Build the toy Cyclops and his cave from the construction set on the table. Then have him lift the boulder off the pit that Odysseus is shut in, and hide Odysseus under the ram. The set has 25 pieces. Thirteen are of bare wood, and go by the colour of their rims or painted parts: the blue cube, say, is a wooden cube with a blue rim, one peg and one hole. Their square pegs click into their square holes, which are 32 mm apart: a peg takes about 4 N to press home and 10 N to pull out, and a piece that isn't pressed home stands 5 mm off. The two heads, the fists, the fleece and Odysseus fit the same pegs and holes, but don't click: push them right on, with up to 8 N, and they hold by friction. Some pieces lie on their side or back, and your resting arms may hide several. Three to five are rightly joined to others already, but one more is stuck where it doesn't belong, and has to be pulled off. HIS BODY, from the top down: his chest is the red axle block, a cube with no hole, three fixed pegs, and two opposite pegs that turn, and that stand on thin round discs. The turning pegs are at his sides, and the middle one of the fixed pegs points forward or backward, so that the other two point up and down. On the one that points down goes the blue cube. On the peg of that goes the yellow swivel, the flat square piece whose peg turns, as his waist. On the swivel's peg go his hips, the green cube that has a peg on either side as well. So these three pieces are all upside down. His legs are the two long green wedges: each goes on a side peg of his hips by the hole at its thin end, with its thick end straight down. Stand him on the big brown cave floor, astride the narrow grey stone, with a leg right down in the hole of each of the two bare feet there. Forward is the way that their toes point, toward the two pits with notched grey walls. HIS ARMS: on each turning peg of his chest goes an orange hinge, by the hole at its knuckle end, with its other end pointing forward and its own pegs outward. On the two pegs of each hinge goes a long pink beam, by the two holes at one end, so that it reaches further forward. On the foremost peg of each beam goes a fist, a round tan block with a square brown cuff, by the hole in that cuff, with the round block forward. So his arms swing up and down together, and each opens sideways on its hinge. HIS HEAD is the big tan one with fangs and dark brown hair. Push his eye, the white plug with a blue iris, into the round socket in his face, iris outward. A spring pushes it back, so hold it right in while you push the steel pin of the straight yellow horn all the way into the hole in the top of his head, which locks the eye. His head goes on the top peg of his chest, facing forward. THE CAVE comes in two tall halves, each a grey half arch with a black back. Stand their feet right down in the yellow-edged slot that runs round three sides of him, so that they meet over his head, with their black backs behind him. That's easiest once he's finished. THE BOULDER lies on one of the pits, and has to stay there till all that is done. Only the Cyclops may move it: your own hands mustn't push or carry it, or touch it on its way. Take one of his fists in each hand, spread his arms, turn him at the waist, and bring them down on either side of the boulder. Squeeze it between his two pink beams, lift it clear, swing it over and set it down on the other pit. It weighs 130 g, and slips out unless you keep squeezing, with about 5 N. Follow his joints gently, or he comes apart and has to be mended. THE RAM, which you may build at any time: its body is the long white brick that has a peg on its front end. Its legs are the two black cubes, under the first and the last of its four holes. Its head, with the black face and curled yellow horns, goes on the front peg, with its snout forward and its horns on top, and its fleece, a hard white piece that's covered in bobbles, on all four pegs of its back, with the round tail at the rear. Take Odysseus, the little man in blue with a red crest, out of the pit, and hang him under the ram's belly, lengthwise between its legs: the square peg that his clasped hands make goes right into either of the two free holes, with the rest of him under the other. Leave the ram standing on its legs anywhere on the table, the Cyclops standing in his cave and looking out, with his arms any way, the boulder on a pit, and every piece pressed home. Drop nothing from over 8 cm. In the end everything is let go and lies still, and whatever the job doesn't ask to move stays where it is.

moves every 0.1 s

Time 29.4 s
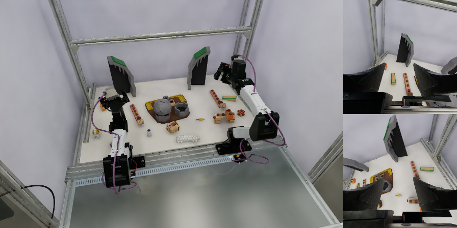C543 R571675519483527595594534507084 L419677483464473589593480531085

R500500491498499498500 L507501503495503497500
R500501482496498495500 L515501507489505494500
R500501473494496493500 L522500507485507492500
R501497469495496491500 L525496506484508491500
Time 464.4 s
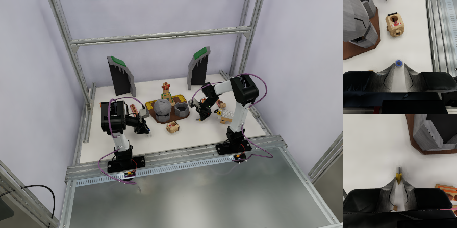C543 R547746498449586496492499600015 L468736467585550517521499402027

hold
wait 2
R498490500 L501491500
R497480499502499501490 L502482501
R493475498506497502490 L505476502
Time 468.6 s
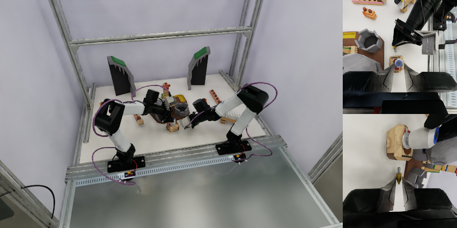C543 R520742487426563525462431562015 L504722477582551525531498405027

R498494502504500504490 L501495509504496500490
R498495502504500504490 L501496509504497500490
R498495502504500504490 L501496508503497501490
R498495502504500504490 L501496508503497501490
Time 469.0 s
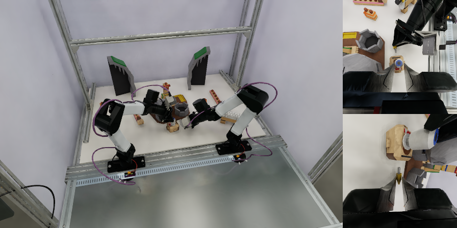C543 R520742487426563525462431562015 L504722478582550526531498405027

R499495501504500503490 L501496508503497501490
R499496501504500503490 L500496508503497500490
R499495501503500503490 L501496508503497500490
R498494502503500503490 L501496508503497500490
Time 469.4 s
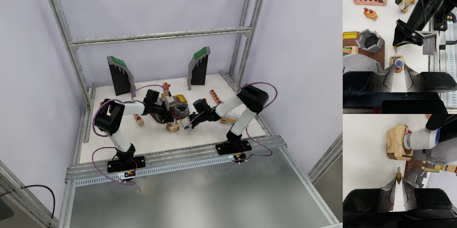C543 R520742487426563525462431562015 L504722478582550526531498405027

R498494502503500503490 L500496508503497500490
R497494502503500503490 L501496508503497500490
R498494502503500503490 L500496508503497500490
R497494502503500503490 L501496508503497500490
R497494502503500503490 L501496508503497500490
R498494502503500503490 L501496508503497500490
R497494502503500503490 L501496508503497500490
R497494502503500503490 L501496508503497500490
R497494502503500503490 L500496507503498500490
R498494502503500503490 L501497505
R497494502503500503490 L501497503
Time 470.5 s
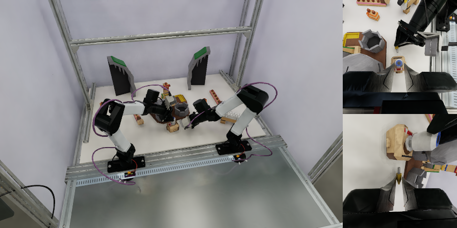C543 R520742487426562525463431562015 L504721479582550529533500406027

R498495502503500503490 L501498503
R499496501503500502490 L501498502
R499496501502499502490 L501498502
R499497501 L501498502
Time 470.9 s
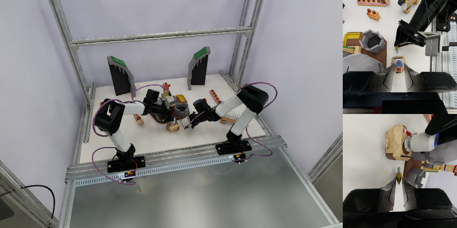C543 R520741487425561526463430561015 L504722479582550529533500406027

R499496500 L501498502
R499497500 L501498502
R499496500 L501497502
R499497500 L501497502
R499497500 L501497501
R499497500 L501497502
R499497500 L502500503500502499490
R499497500 L502502505500504497490
R499496500 L503502505500505497490
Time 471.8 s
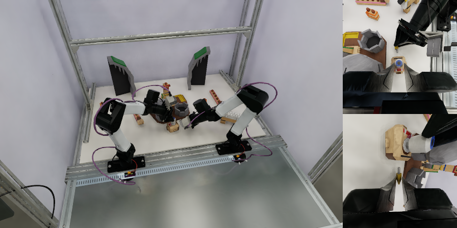C543 R520741487425561526463430561015 L504723480582550528533499406027

R499497500 L503498503500505497490
R499497500 L501497501500504498490
R499496500 L500498501500503499490
R499497500 L499498501
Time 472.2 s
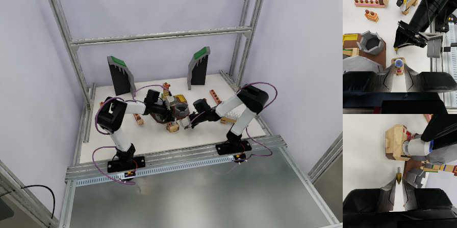C543 R520741487425561526463430561015 L505723480583549526531498405027

R499497500 L499498501
R499496500 L499498501
R499496500 L499498501
R499497500 L499498500
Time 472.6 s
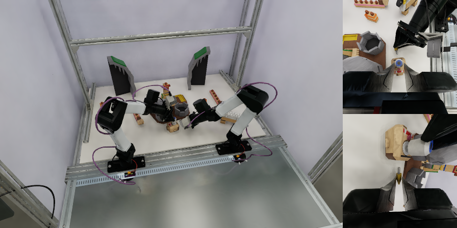C543 R520741487425561526463430561015 L505723480584548525530498405027

R499497500 L499497500
R499496500 L499498500
R499496500 L499498500
R499496500 L499498500
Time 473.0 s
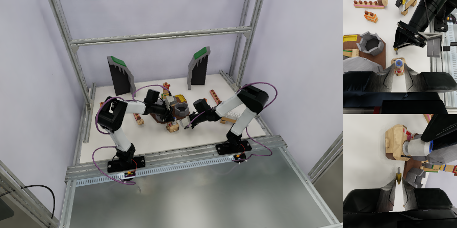C543 R520741487425561526463430561015 L505723480584548525529498404027

R499497500 L499498500
R499497500 L499498500
R499497500 L499498501
R499497500 L499498500
R499497500
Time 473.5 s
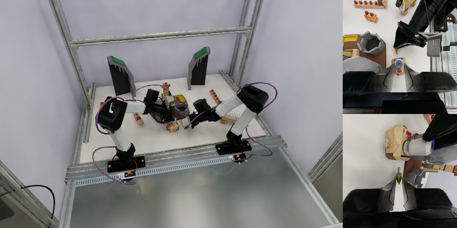C543 R520741487425561526463430561015 L505722480584548525529498404027

R499497500
R499496500
R498496500
R499497500
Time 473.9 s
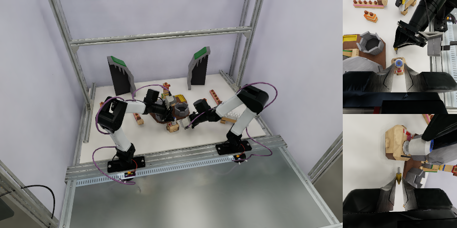C543 R520741487425561526463429560015 L505723480584548524529498404027

R499498500
R499498500
R499498499 L499499502
L499499503
L499499502
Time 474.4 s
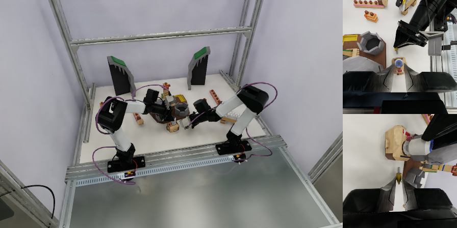C543 R520741487425560526464429560015 L504722481584548525529498404027

hold
hold
hold
hold
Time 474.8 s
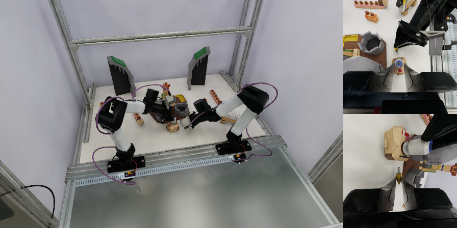C543 R520740487424560526464428560015 L504722481584548525529498404027

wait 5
L500504500499500501490
L500507500498500501490
L500510500497500502490
L500511500497500502490
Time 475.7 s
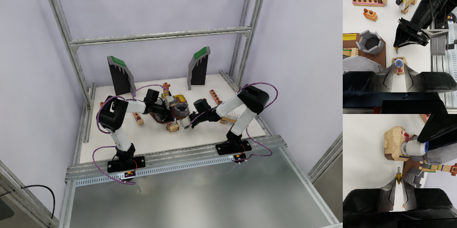C543 R520740487424560526464428560015 L504724481584549524529497404027

L500510499497500502490
L499511499497500502490
L499508499
L499505499
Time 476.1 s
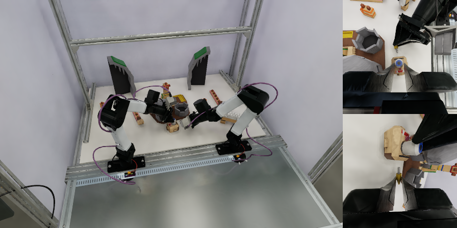C543 R520740487424560526464428560015 L504726481583551522529495404027

L499503499
L499502499
L499502499
L500502499
L499502499
L500502499
L500502499
L499502499
L499502499
L499502499
L500502499
L499505498500499501490
L498509497501499502490
L498513496502498502490
L497516495503498503490
L496518496503497504490
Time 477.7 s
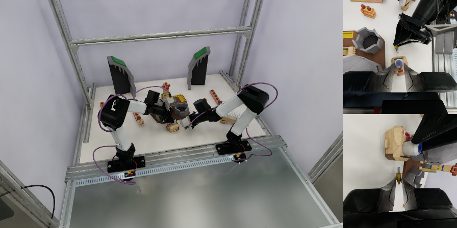C543 R520741487424560526464429560015 L504727481583550523529497404027

L495520495503496505490
L494520495502496505490
L493522495502496506490
L492524494502496506490
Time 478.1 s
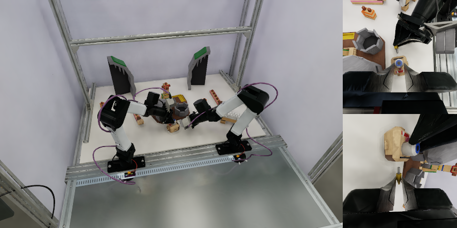C543 R520741487424560526464429560015 L505728481584549525529500404027

L492525494501495507490
L492524494500496507490
L491524494499496507490
L491524494498496507490
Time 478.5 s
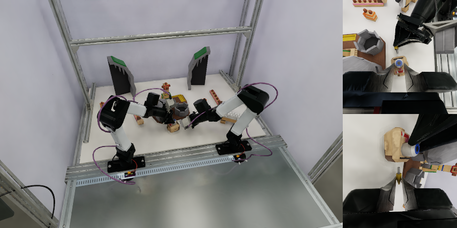C543 R520741487424560526464429560015 L505728481584547526529502404027

L491524494498496507490
L491524494498496508490
L491524494498496508490
L491525494498496508490
L491524494498496508490
L491524494498496508490
L490524494497496507490
L490524494497496507490
L490525494497496507490
L490524494497496507490
L500500500500500500490
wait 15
L499505500500498501490
L498508498500496502490
L497512497499495503490
L497516496499494503490
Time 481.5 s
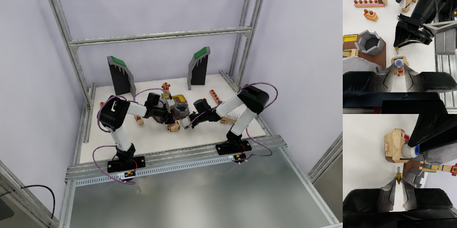C543 R520741487424560526464429560015 L506728481584547528529504405027

L495516495498494503490
L494518494497494504490
L492521492496494505490
L492523492496494505490
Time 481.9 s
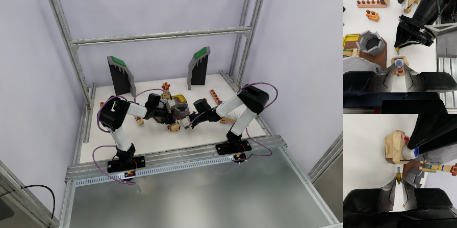C543 R520741487424560526464429560015 L506728481583547531532505405027

L491525491496493505490
L490528490495493506490
L489530489495493507490
L488530489494494507490
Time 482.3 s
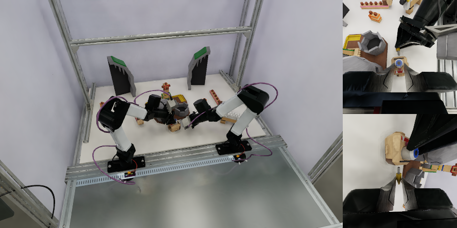C543 R520741487424560526464429560015 L507728481582545534535506407027

L488529489493495507490
L488529489492496507490
L487529489492496507490
L487529489492496507490
L487529489492496507490
L488529489493496507490
L488529489492496507490
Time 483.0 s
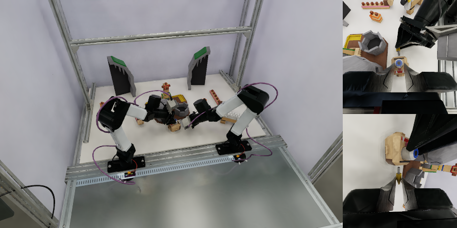C543 R520741487424560526464429560015 L507728481582545535536507407027

L487529489492496508490
L487529489493497508490
L488529489493497508490
L488529489493497508490
L488529489493497508490
L500500500500500500490
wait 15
L498504499499500501490
L496508498498499502490
L495511497497499502490
L493515495496499503490
L492518494495498503490
L491522493494498504490
L491522493494498504490
L490524492493498504490
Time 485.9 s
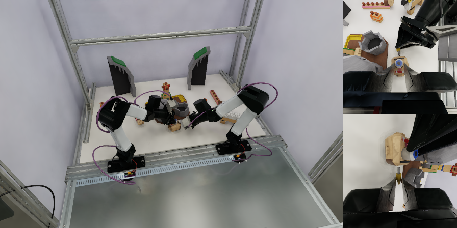C543 R520741487424560526464429560015 L507728482582545536537507407027

L488527490492498505490
L488528489492498505490
L486531488491498506490
L485533487490498507490
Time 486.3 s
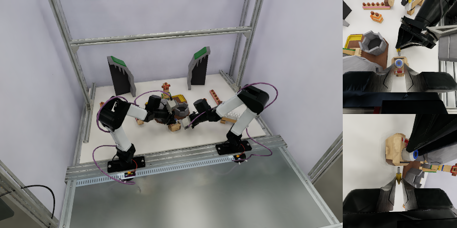C543 R520741487424560526464429560015 L507728482582544536537507407027

L484535487490497507490
L484534487490497507490
L484534487489498507490
L484534487489498508490
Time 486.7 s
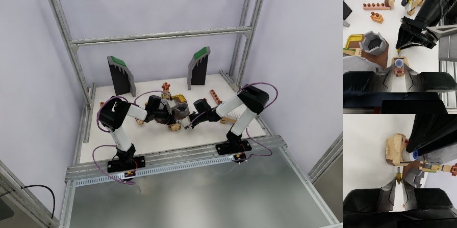C543 R520741487424560526464429560015 L507728482582543536537507407027

L484534487489498508490
L484534486489497508490
L484534486489497508490
L484534486489497508490
L484534486489497508490
L484534486489497508490
L484534486489497508490
L484534486489497508490
L484534486489497508490
L484534486489497508490
L500500500500500500490
hold
hold
hold
L499501500
L499501500
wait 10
L498505499499500501490
L496508498498500502490
L495511497497499502490
L494514496496499503490
L492517495496499504490
L491520494495499504490
L489523493494499505490
L488526492493499506490
L487528491492499506490
L486531490492499507490
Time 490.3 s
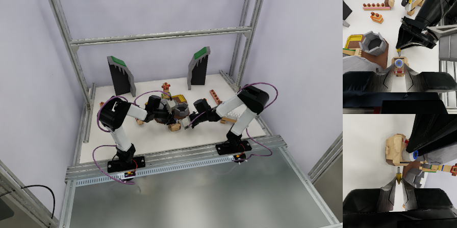C543 R520741487424560526464428560015 L507728482583543536537507407027

L485532489492499507490
L484534489491498508490
L483537488490498509490
L483538487490498509490
L483537487490498509490
L483535487491498509490
L483535488491498509490
L483535487491498509490
L483536487491498509490
L483535487491498509490
L483536487491498509490
L483536487491498509490
L483536487491498509490
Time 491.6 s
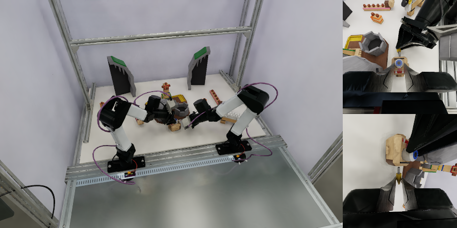C543 R520741487424560526464428560015 L507728482583543536537507407027

L483536487490498509490
L483535487490498509490
L483535487490498509490
L483535488491498509490
L500500500500500500490
hold
L499503499
L499504499
L499504499
L499504499
L499504499
L499504499
L499504499
L499504499
L498504499
L498504498
L498503498
L498503498
L498503498
L499503498
L498506498497500501490
L497509497496499502490
L496512496494499502490
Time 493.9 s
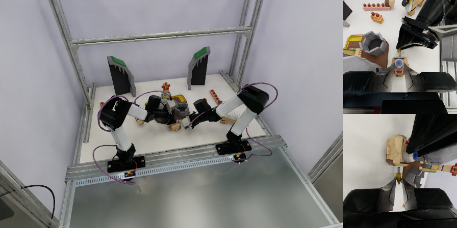C543 R520741487424560526464428560015 L507728483583543536537507407027

L495514495493498503490
L494516495492498503490
L493518494491497504490
L494515494492498503490
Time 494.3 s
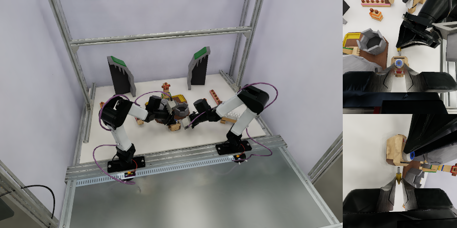C543 R520741487424560526464428560015 L507730483582545536537505407027

L494512494493498502490
L494511494493498502490
L494511494493498502490
L494511494493498502490
L494511494494499502490
L494511494494499502490
L495511494494499502490
L495511494494499502490
L495511494494499502490
L495511494494499502490
L495511494494499502490
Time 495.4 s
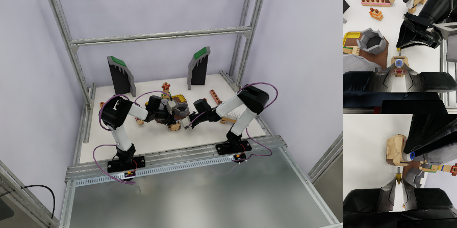C543 R520741487424560526464428560015 L507730483582545536538504408027

L495511494494499502490
L495510494495499502490
L495510494495500503490
L495510494496500503490
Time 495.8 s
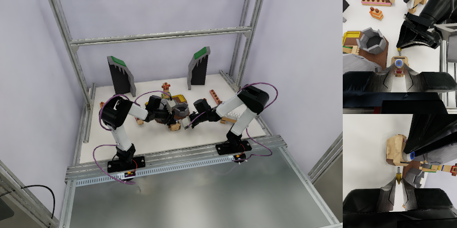C543 R520741487424560526464428560015 L507730483582545536539503408027

L495510494496500503490
L495510493496500503490
L495510493496500503490
L495510494496500503490
R500501499500506500490 L495510494496500503490
R500501499499510500490 L495510494496500503490
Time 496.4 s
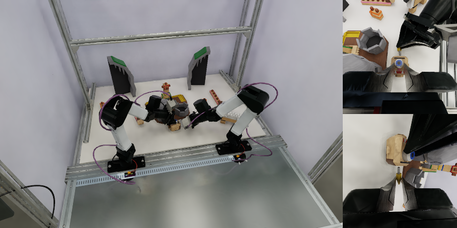C543 R520741487425560527464428560015 L507730483582545536539503408027

R500501498498515500490 L495510493496500502490
R501502500497519501490 L495510493496500502490
R502501503497517501490 L495510493496500502490
R502500505498513501490 L495510494496500502490
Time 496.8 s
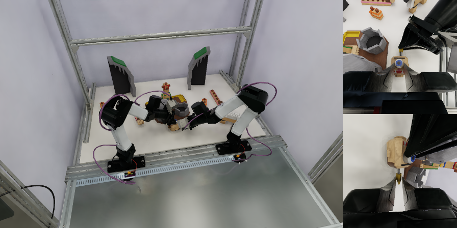C543 R519741485428561533469429563015 L507730483582545536539503408027

R501500505498509501490 L495510494496500503490
R501501504499506501490 L495510494497500503490
R501502502498504501490 L495510494497500503490
R501502502498503501490 L495510494497500502490
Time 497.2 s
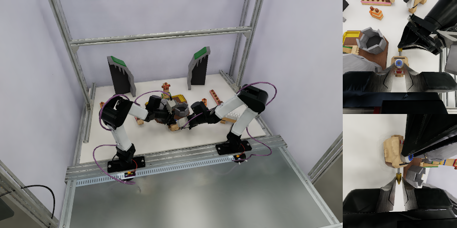C543 R519740486429561536473429565015 L507730483582545536539503408027

R500502501499503501490 L495510494496500502490
R500502501499503500490 L495510494496500502490
R500502501499503500490 L495510494497500503490
R501502501499503500490 L495510494497500503490
R500502501498503501490 L495510494497500503490
R500502501498503501490 L496510494497500502490
R500503501498503500490 L496510494497500502490
R500502501499503500490 L495510494497500503490
R500502501499503500490 L495510494497500503490
R500502501499503500490 L496510494497500503490
R500502501499503500490 L496510494497500502490
